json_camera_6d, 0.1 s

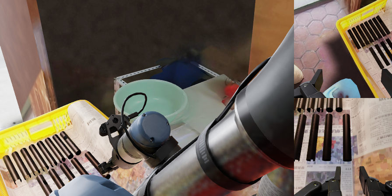R -98 202 817, -36 45 82, 78 -33 53, 30. L -463 7 531, -9 51 86, 98 -12 17, 87. Camera 704, 0 -84 -54
{"right": {"position": [-0.098, 0.202, 0.817], "rotation": [-0.507, -0.829, 0.238, 0.783, -0.327, 0.528], "gripper": 0.030}, "left": {"position": [-0.463, 0.007, 0.531], "rotation": [-0.184, -0.855, 0.485, 0.979, -0.115, 0.168], "gripper": 0.087}}

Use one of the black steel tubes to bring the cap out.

{"right": {"position": [-0.108, 0.212, 0.837], "rotation": [-0.506, -0.828, 0.240, 0.784, -0.326, 0.528], "gripper": 0.031}, "left": {"position": [-0.463, 0.007, 0.531], "rotation": [-0.184, -0.855, 0.485, 0.979, -0.115, 0.168], "gripper": 0.087}}
